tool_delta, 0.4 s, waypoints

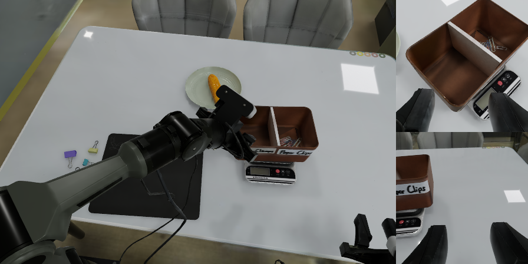R 352 556 128, 16 32 93, 99 -3 -16, 36. L 94 526 326, 55 69 46, 64 0 -77, 45. Camera 733, 0 85 53, 100 0 0

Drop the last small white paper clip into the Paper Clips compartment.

R500500500500500500499 L472487488502495499501
